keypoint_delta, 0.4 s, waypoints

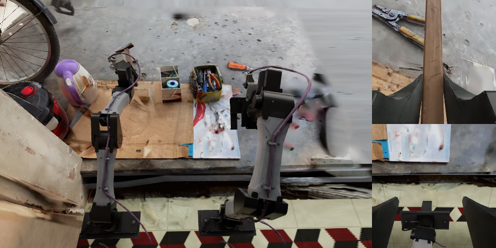R 217 644 376, -2 89 46, 100 2 2, 87. L -274 854 821, -17 28 94, 90 -34 27, 26. Camera 946, 2 86 51, 100 -2 0

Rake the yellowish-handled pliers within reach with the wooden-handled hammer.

R500500500 L496492518478524489525508502
